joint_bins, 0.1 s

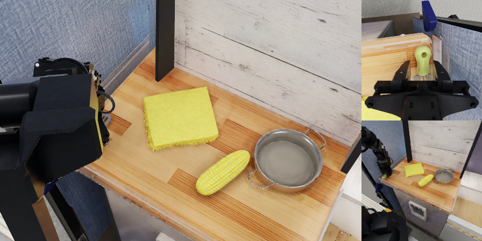R joints 40 12 32 15 37 32, 219 212 31, 1 20 -98, 6 98 20, 30. Camera -4 -118 588, 48 32 -82, 55 -83 0

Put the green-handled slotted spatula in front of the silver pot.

128 130 128 129 125 127 140
